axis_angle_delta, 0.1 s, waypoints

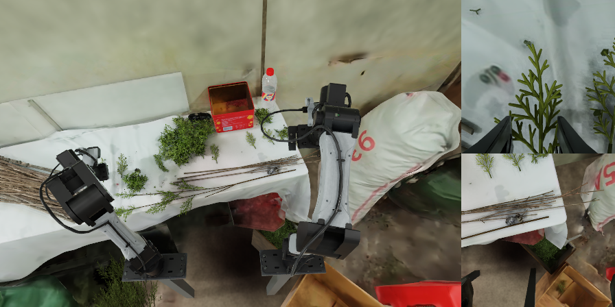R 273 -273 309, 46 1 -89, -1 -100 -1, 98. L 367 488 44, 61 12 -78, 16 -99 -3, 34. Camera -192 -45 938, 57 1 -82, -3 -100 -3

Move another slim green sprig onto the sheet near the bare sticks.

right position: 0.0 0.0 0.0
left position: -0.7 -0.4 -2.5; rotation: -0.75 0.54 -0.38 3.2; gripper: 4.8
